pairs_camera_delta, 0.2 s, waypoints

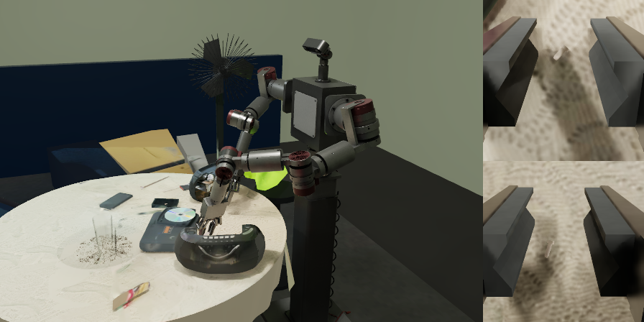R -72 171 1877, -31 95 6, -66 -26 70, 25. L -138 277 1693, -23 69 68, 87 -17 47, 26. Camera 870, 0 -94 -34

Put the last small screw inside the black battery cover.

R: position x=+10 y=+34 z=+12 rotation rx=+0.7 ry=+1.1 rz=-0.4 grip=+1 | L: position x=-1 y=+0 z=+1 rotation rx=+0.1 ry=+0.0 rz=-0.1 grip=+1
